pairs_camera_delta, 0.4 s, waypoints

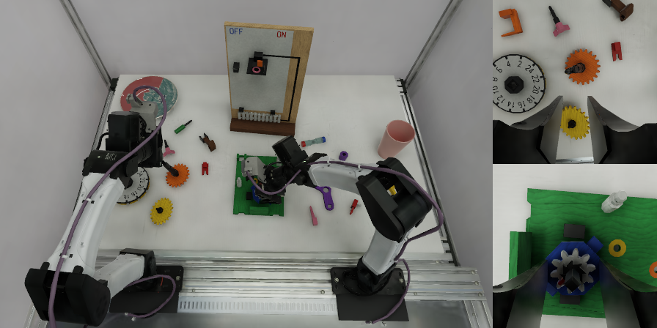R 47 88 1009, -70 37 62, -3 -87 48, 58. L -252 -22 890, 8 -25 96, 99 9 -6, 29. Camera 962, -1 -50 -87

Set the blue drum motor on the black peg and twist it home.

R: position x=+0 y=+5 z=+7 rotation rx=-0.1 ry=-0.4 rz=-0.2 grip=-41 | L: position x=+0 y=+0 z=+0 rotation rx=+0.0 ry=+0.0 rz=-0.1 grip=+1
